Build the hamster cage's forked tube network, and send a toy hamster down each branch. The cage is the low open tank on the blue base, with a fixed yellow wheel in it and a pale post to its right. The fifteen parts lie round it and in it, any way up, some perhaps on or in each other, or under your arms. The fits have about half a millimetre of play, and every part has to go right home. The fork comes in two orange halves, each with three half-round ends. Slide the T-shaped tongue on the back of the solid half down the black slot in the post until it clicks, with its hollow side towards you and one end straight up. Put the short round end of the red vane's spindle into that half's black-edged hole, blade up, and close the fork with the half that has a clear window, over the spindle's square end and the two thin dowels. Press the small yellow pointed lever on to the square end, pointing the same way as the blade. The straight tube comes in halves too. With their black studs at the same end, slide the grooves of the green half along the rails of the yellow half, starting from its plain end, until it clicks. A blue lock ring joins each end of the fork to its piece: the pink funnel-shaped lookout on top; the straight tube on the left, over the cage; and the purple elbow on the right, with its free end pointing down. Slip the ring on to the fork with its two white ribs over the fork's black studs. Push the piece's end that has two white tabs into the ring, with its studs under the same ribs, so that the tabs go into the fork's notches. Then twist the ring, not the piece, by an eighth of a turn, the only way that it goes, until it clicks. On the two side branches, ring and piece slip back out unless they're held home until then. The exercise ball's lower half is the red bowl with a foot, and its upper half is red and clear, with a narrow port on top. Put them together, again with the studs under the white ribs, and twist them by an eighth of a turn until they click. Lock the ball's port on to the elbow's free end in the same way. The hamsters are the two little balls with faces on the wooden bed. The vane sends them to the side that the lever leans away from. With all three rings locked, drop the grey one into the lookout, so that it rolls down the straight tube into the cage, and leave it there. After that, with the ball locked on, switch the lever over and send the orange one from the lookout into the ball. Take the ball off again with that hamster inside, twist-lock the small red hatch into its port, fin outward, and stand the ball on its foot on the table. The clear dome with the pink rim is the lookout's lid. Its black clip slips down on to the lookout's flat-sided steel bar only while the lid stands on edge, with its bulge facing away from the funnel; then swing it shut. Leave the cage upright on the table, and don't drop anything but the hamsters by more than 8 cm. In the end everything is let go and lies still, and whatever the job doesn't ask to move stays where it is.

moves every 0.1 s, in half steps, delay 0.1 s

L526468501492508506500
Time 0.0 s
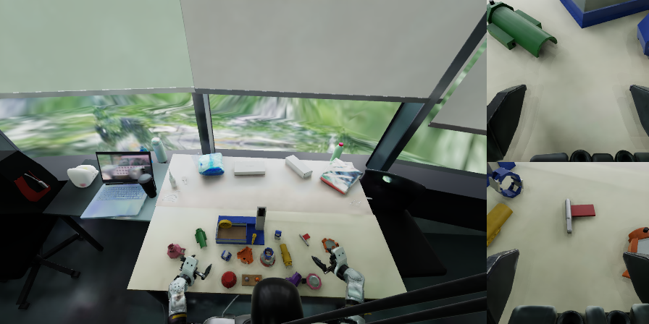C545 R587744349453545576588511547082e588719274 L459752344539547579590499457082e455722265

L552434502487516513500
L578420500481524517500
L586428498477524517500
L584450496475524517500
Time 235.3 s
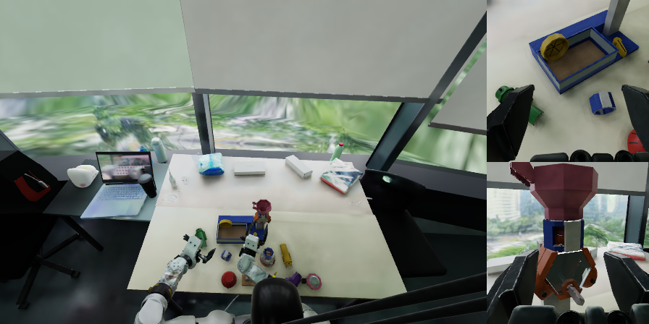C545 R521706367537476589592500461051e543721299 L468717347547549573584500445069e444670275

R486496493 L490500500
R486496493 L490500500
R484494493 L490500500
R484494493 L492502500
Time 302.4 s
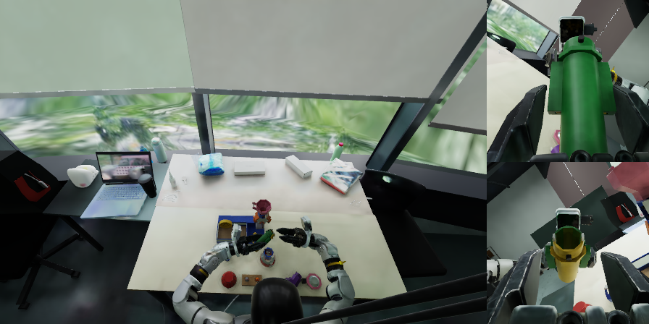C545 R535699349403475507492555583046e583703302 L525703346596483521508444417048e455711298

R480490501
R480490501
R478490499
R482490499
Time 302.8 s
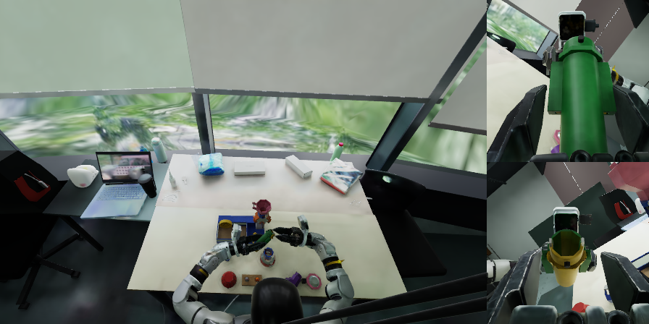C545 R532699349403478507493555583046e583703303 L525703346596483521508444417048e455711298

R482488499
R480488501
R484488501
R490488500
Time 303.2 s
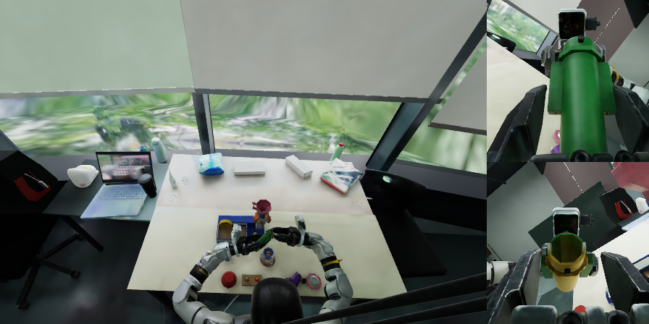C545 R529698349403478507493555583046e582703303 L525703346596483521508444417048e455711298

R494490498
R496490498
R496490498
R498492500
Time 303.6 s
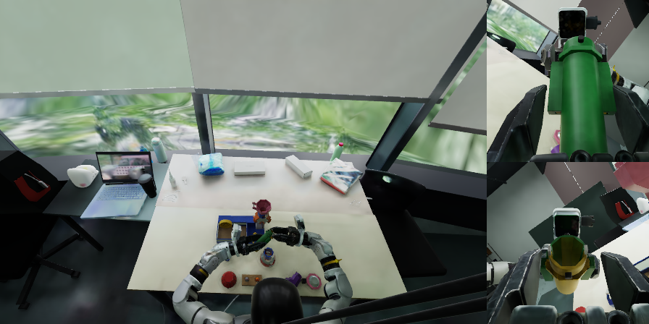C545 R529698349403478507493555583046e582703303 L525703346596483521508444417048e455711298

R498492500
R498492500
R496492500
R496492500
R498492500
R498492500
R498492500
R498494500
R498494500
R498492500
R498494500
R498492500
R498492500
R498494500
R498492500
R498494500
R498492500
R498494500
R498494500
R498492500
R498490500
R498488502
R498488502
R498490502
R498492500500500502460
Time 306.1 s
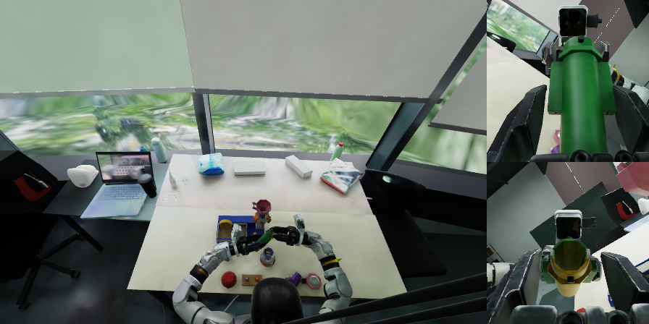C545 R529697349403477506492555583046e582703303 L525703346596483521508444417048e455711298

R498492500500500502460
R498492500500500502469
R500494500500500502472
R500494500500500502472
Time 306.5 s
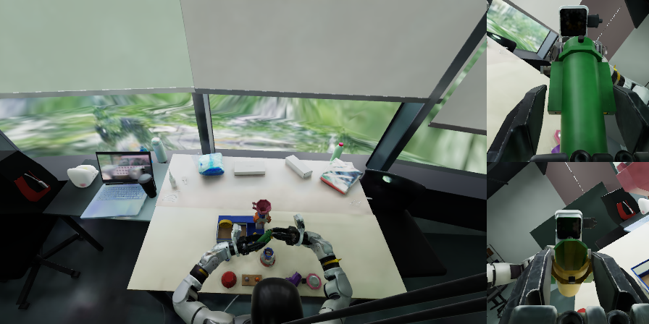C545 R529697349403477506492555583029e582703303 L525703346596483521509444417048e455711298

R500492500500500502472
R498492500
R498492500
R500494500
R500494500
R498494500
R500494500
R500494500
R500494500
R500494500
R500492500
R498494500
R500494500
R500494500
R500494500
R500494500
R498494500
R500494500
R500494500
R500496500
R500496500
R500496500
R500496500
R500496500
R500496500
R500496500
R500496500 L500500500498500500514
L500500500498500500512
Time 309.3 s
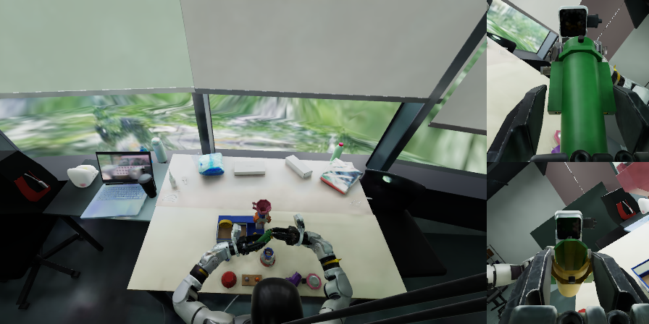C545 R529697349403477506492556583029e582703303 L525703346596483521508444417049e455711298

L500500500498498500509
R498506500
R498506500
R498506500 L496498504
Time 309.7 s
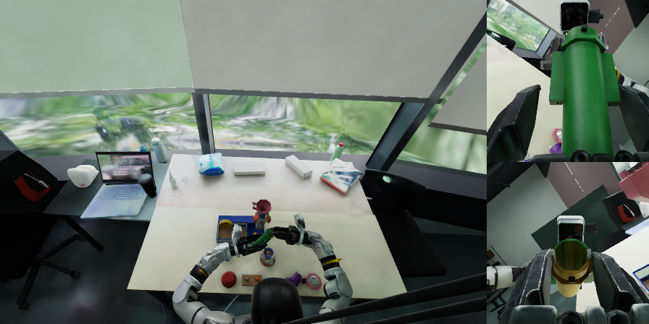C545 R529696349403475506491555583029e582703303 L525703345596484521508444418059e455711298

R498506500 L496498504
R498506500 L498496504
R498506500 L484498501
R498506500 L472502497
R498506500 L468500496
R498506500 L480496497
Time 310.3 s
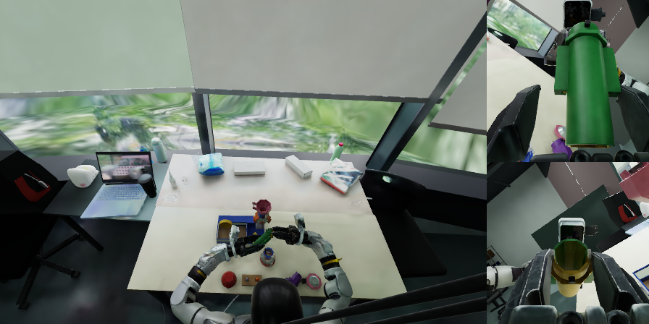C545 R529696349403475506491555583029e582703304 L522705345596485522509443418059e453710297

R500506500 L484494499
R500504500 L484496499
L480498499
L482498499
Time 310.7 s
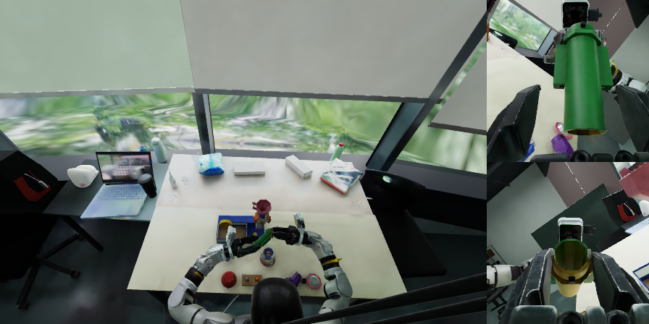C545 R528696349403476506491555583029e582703304 L520705344596484521509443418059e452710295

L482498499
L482498501
L486496503
L492496504
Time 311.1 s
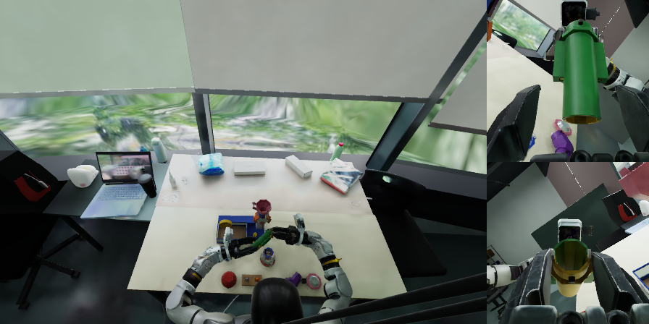C545 R528696349403476506492555583029e582703304 L517705343596484521508443418059e451709294

L494498504
L494498504
L494498504
L494496504
L494496504
L494498504
L496498504
L496498504
L496498504
L496498504
L496498504
L496498504
L496498504
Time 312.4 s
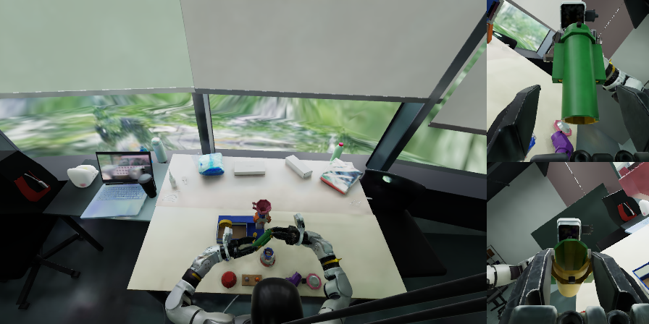C545 R528696349403476506492555583029e582703304 L517705343596483521508444418059e451709294

L496500502
hold
hold
hold
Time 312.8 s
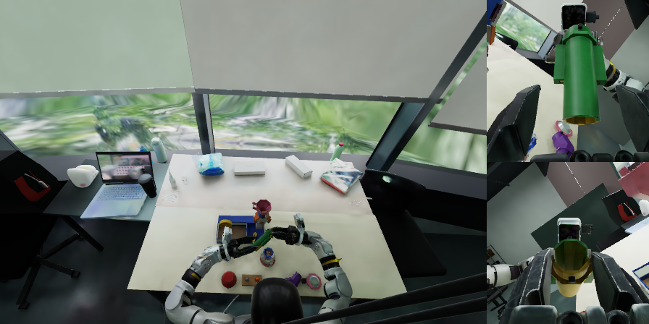C545 R528696349403476506492555583029e582703303 L516705344596483522509444418059e450708293

hold
R500498494510514500490 L476506503503492514500
R497494488520528501490 L452514504503482528500
R495478482528536505490 L438516503506478536500
R493462482534536506490 L440510501506478536500
R495460482534536504490 L440508503508476536500
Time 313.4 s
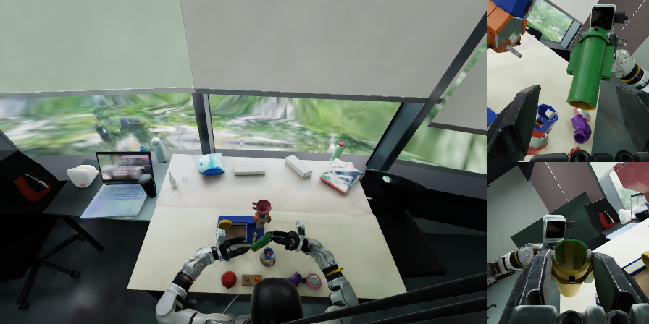C545 R528699347405478520507548587029e586708296 L507708344595500532528448419059e445702288

R495464484534538504490 L438508505508476536500
R497468484534538502490 L438508507508476534500
R499470482534538502490 L436508509508476536500e488456465
R499472482534538502490 L436508509510476536500e492458466
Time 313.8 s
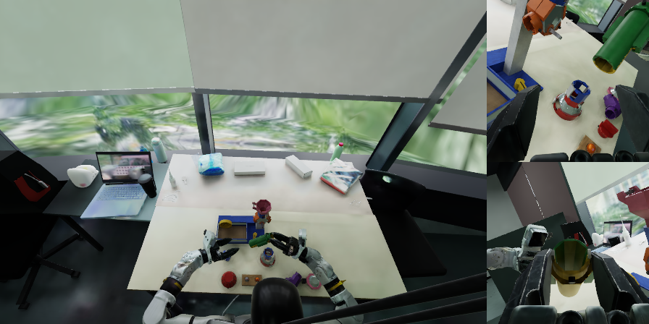C545 R527695344411472537527533590029e589713288 L495712345586521546551458425059e441692281

R497474480534540502490 L432508511510476538500
R497474480534540502490 L433504513512474539500
R499474478534540502490 L433502513514476539500
R499476478532538500490 L435496513516478539500
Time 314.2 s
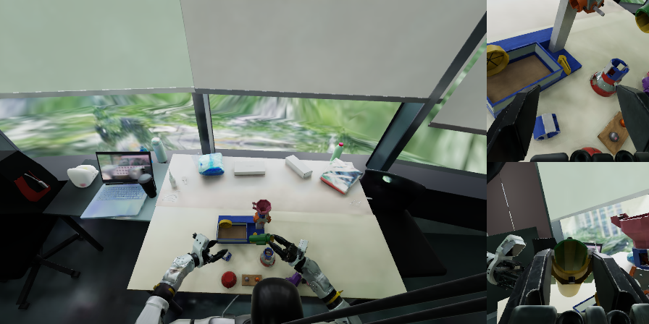C545 R527693341422464552549518586029e588717281 L482716345571539559570472434059e440685275

R497480476530538501490 L433492517516478541500
R497482476530538501490 L445496513518478539500
R497484476530538501490 L454500510522480537500
R497490482520524499490 L490494506533488526485
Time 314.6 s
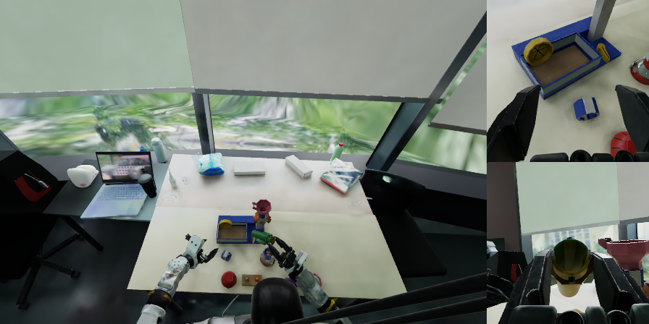C545 R527689339436454562568504573029e585722277 L472716347553547571582494443059e440685270

R495494486510510500490 L518490505541496518485
R496498492 L538486502547502514492
R496500494 L544490500547504512500
R496502494 L546492498545506512500
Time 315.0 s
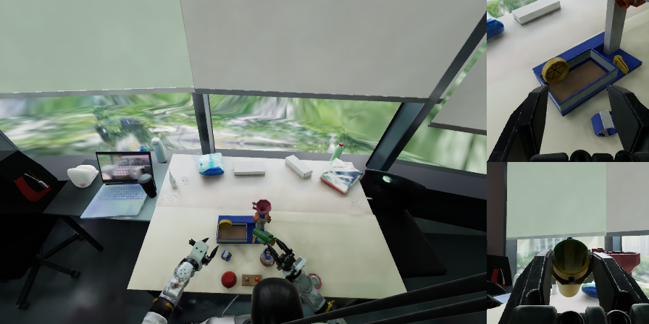C545 R527688337440451564574498568029e583724276 L475714348547532582583516447045e440690267

R496502494 L546494496545506512500
R498502494 L546496494543504512500
R498502494 L548498494543504512500
R498502494 L550498494543506512500e516564507
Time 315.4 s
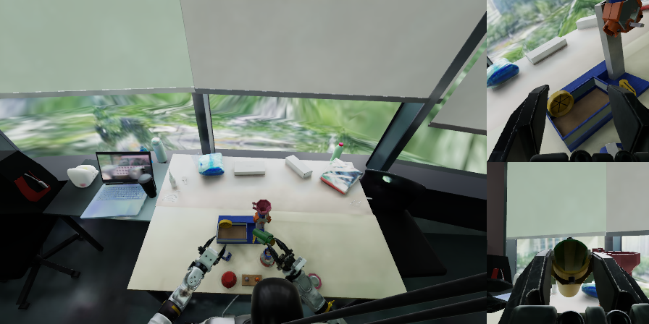C545 R527688337440451564574498568029e583724276 L482710349547510588581535452045e441698268

R496500496 L550498494543506512500e520566509
R496500496 L548500494543504512500
R496502494 L548502494543504514500
R498502494 L548500494543506514500
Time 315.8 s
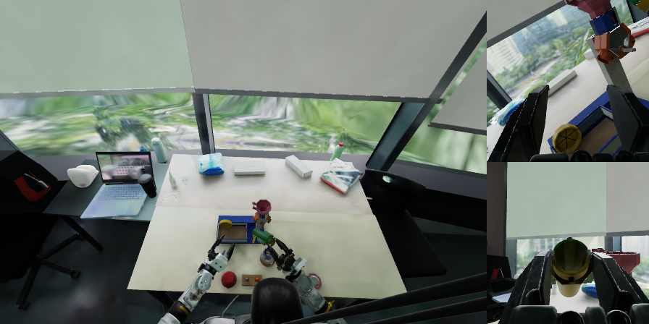C545 R527688337441451564574498568029e583724276 L491707349549488586578551462045e445709270

R496502494 L550500492543506514500
R496500496 L552500492543506512500
R496500496 L554498491545506512500
R496500494 L552498492543506512500
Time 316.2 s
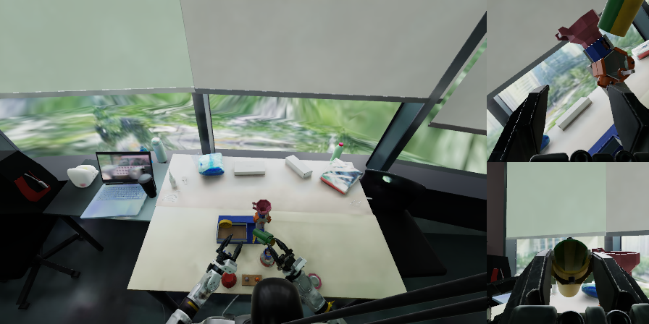C545 R527688337441451564574498568029e583724276 L499705349553468579574563477045e450717275

R496502494 L548502492539506512500
R496500494 L538504492529504511500
R496502496 L534504492522504507500
R496502496 L530502493518504505500
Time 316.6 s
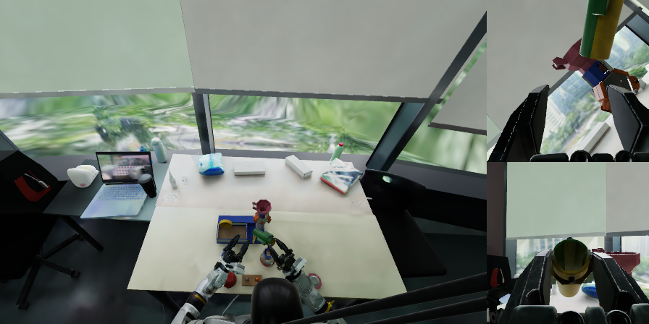C545 R527688337441451564574498568029e583724276 L505703349556454569570571491045e455722280

R498502496 L528502493518504505500
R498502496 L524504493514504505500
R496502496 L524502493514504503500
R498502496 L526500493514504503500
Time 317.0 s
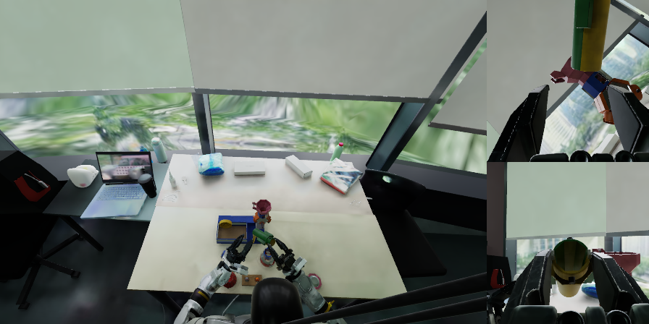C545 R527688337441451564574498568029e583724276 L509703349558448563568574498045e457723283

R498502496 L524502493514504503500
R496502496 L518504493508504504500
R498502496 L514504493
R498502496 L510502494
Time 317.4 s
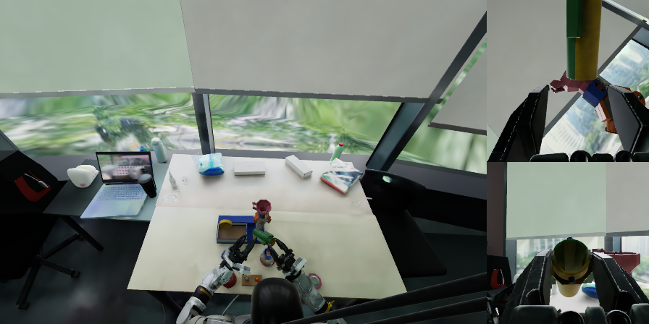C545 R527688337441451564574498568029e583724276 L511702348560445559566575503045e458723285

R496502496 L510502494
R498502496 L510502494
R498502496 L510502494
R496502496 L510502494
R498502496 L510502494
R498502496 L508500496
R498502496 L506498498
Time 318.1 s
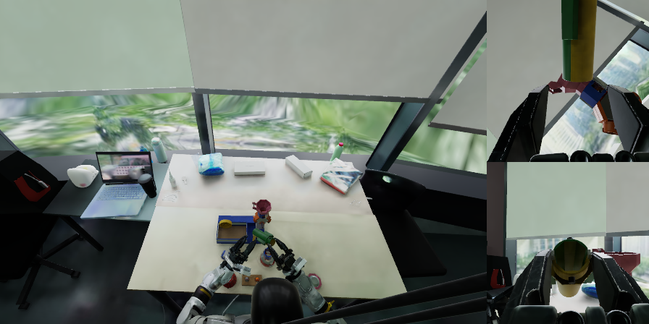C545 R527688337441451564574498568029e583724276 L512703348560446558566575502045e459723285

R498502496 L502498498
R498502496
R498502496
R496500496
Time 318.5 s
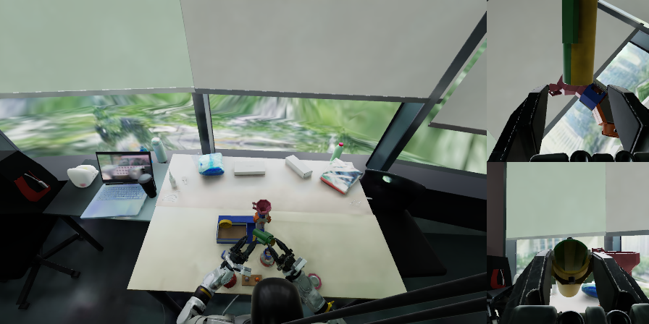C545 R527688337441451564574499568029e583724275 L512702348561445558566575502045e459723285

hold
hold
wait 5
L513486513
L527470527502498500500
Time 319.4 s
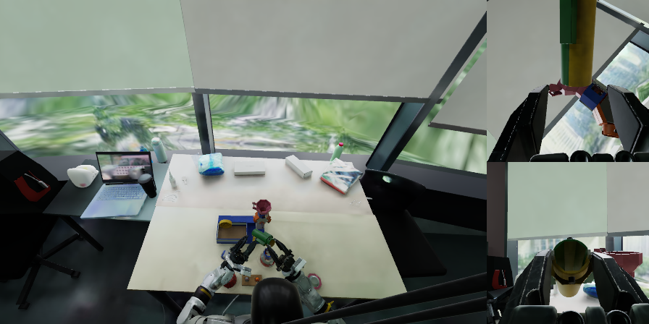C545 R526688337441450563573499568029e582724275 L512702348561445558566575502045e459724285

L529468531
L523478527
L515486519
L513490517
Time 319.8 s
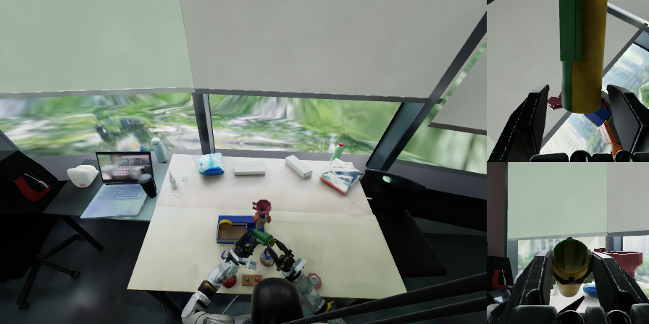C545 R526688337441450563573499568029e582724275 L517697352560444557566575504045e462724290

L507496512
L504498508
L500500504
hold
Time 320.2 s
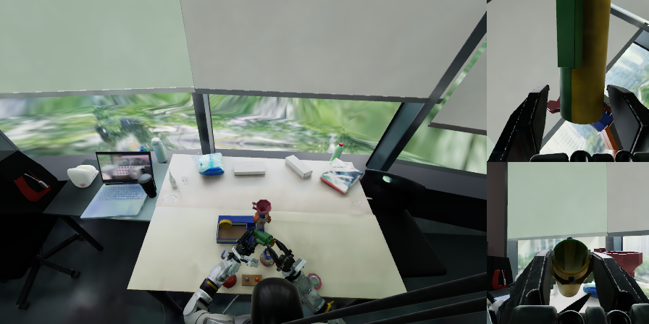C545 R526688337441450563573499568029e582724275 L518696353560445558566575504045e463724291

hold
hold
hold
hold
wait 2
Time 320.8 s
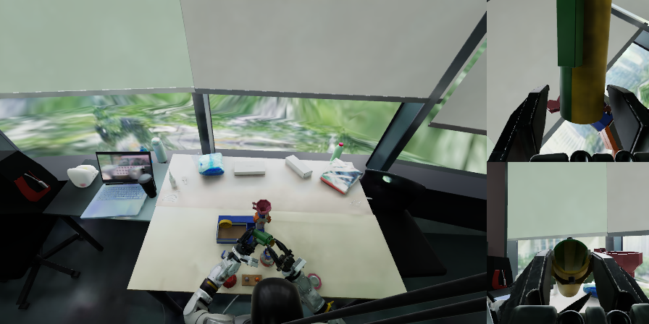C545 R526688337441450563573499568029e582724275 L518696353560445558566575503045e463724291

L500498502500500500460
L500500500500500500460
L500500500500500500470
L500500500500500500472
